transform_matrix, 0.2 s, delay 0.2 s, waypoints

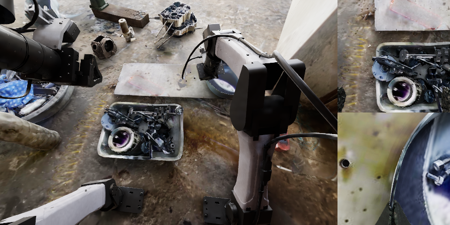R 516 -121 54, 28 -5 -96, 23 -97 12, 3. L 274 247 305, 46 1 -89, 0 -100 -1, 94. Camera 58 -7 557, 46 9 -88, 10 -99 -5
right matrix: 0.933 0.226 0.281 0.516 0.250 -0.967 -0.052 -0.121 0.260 0.119 -0.958 0.054; gripper: 0.003
left matrix: 0.888 -0.003 0.459 0.274 -0.010 -1.000 0.012 0.247 0.459 -0.015 -0.888 0.305; gripper: 0.094

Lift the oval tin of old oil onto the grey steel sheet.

right matrix: 0.943 0.217 0.252 0.514 0.240 -0.968 -0.066 -0.128 0.230 0.123 -0.965 0.037; gripper: 0.000
left matrix: 0.888 -0.003 0.459 0.273 -0.010 -1.000 0.012 0.247 0.459 -0.015 -0.888 0.305
